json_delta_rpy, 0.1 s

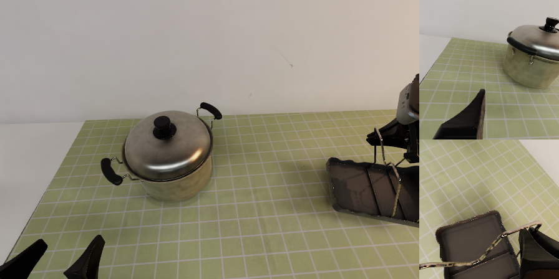R 375 -314 150, 41 40 -82, 82 -55 15, 3. L 175 288 144, 94 -5 -35, 0 -99 13, 100. Camera 93 41 489, 66 2 -75, -1 -100 -4

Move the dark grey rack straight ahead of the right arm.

{"right": {"position": {"x": 0.3, "y": 0.1, "z": -2.7}, "rotation": {"roll": -0.1, "pitch": -0.2, "yaw": -0.1}, "grip": 0.00}}
